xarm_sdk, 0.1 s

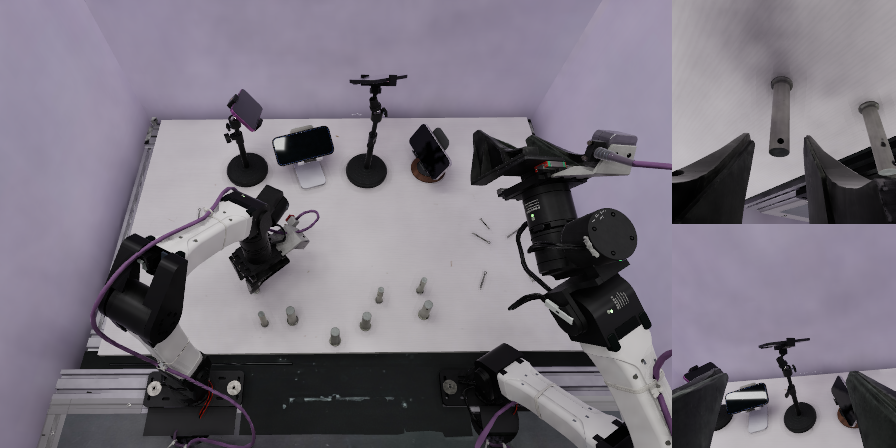R 240 -234 496, 96 10 28, 19 -93 -30, 87. L 221 204 56, -1 2 -100, -78 -63 0, 36. Camera -183 13 960, 52 0 -85, 0 -100 0
right.set_servo_cartesian([239.6, -234.1, 495.6, -47.5, -65.8, -123.8])
right.set_gripper_position(850)
left.set_servo_cartesian([220.6, 204.1, 56.0, 179.9, 1.2, -51.0])
left.set_gripper_position(355)

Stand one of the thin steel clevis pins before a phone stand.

right.set_servo_cartesian([239.6, -234.1, 495.8, -47.5, -65.8, -123.8])
left.set_servo_cartesian([224.5, 198.3, 53.3, 180.3, 0.4, -51.8])
left.set_gripper_position(344)
